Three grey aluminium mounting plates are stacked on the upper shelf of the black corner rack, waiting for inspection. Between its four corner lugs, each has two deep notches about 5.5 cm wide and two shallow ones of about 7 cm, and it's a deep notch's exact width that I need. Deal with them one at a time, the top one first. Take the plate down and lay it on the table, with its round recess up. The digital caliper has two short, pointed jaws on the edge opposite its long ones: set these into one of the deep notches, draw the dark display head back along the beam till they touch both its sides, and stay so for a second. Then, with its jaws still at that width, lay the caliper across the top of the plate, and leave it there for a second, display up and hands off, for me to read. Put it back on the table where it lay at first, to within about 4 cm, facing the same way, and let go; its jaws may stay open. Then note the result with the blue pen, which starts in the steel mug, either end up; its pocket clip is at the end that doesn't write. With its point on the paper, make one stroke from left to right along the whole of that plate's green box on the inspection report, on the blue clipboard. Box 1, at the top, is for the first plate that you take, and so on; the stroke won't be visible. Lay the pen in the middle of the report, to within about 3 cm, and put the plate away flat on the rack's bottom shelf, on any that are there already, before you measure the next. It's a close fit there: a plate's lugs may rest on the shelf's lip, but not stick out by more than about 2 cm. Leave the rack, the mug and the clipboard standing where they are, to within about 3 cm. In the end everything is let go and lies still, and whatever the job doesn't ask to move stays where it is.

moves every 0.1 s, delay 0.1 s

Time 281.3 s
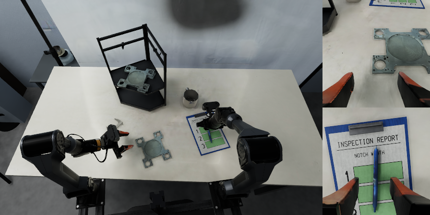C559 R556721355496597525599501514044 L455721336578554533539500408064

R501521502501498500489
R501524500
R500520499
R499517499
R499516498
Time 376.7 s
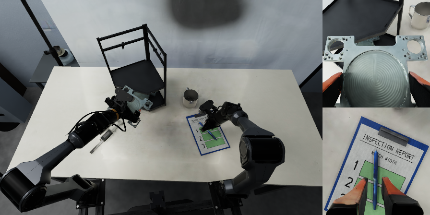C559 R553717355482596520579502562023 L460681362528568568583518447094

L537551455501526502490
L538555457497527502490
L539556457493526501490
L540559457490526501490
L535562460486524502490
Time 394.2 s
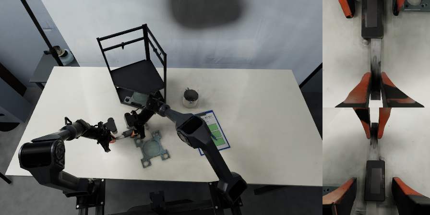C559 R452730350442577473461502592055 L431731340535593513538498408014

R501497499
R501499499
R501498499
R501497499
R501495499
R501495498
R501495499
R501495499
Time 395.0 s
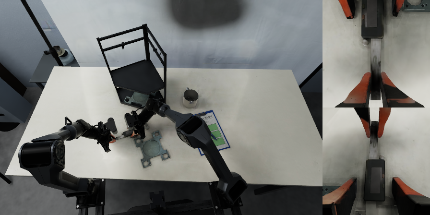C559 R452731350442577473461502592055 L431731340535593513538498408014

R501496499
R501496499
R500496499
R500496500
R499496500
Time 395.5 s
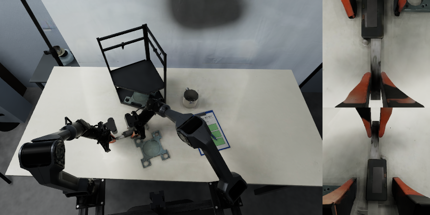C559 R453731349442577473461503592055 L431731340535593513539498408014

R499497500
R499498500
hold
hold
R500497501500500500488
R499495501500500500488
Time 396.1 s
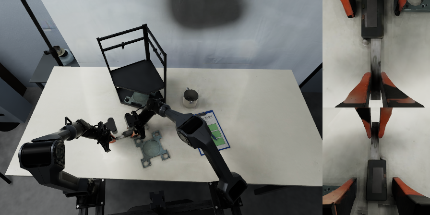C559 R453730349442577473461502592053 L431731340535593513539498408014

R499495501500500500494
R500497501
hold
hold
hold
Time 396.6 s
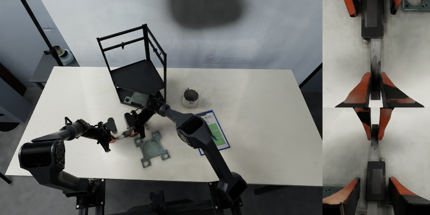C559 R452729350442577473460502592045 L431731340535593513539498408014

R501500501500500500473
R501500501500500500473
R500500501500500500486
R501500500500500500489
R501500500500500500489
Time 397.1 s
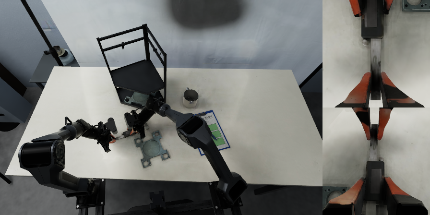C559 R452729350442577474460502592030 L431731340535593512538498408014

R501500500500500500489
R508501501 L499499499
R515502502 L499499497
R521503504 L499500496
R524504506 L498499496
R519503501 L500499493
R513503496 L501499491
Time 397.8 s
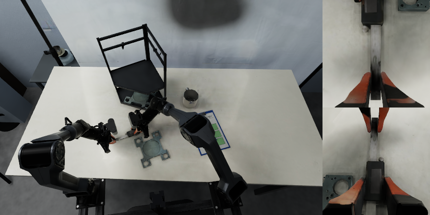C559 R458729350441577473461502592029 L432731338535593511537497407014

R510504490 L503500487
R509503487 L505499486
R508503487 L506499487
R506503488 L506499489
R503503493 L504499494
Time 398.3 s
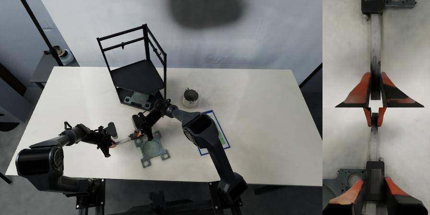C559 R462729346441576473461503592029 L433731333535593511537497407014

R501503496 L502499497
R499503498 L503499501
R497503498 L506499503
R495503497 L509499505
R494502496 L511499506
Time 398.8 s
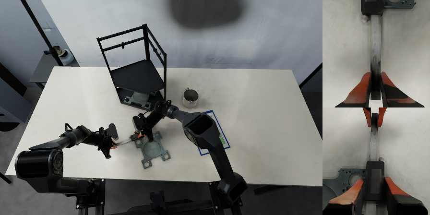C559 R462729345441576473461503592029 L434731332535593511537497407014

R493502497 L511499506
R492502497 L510499507
R489502496 L508499506
R487502495 L505499504
R486502494 L504499503
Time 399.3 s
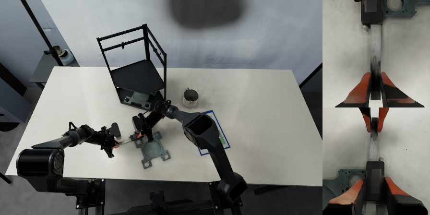C559 R462729345441577473461502592029 L437731333534593512538498407014

R486502493 L504499503
R486502493 L503499502
R486502493 L503499502
R489502495 L503499502
R491502496 L502499502
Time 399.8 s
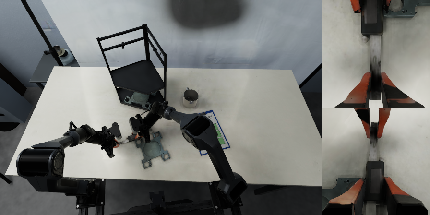C559 R459729344441577474461502592029 L437731333534593512538498407014

R493502496 L502499502
R494502496
R494502496
R494502497
R494502497
R495502496
R495502496
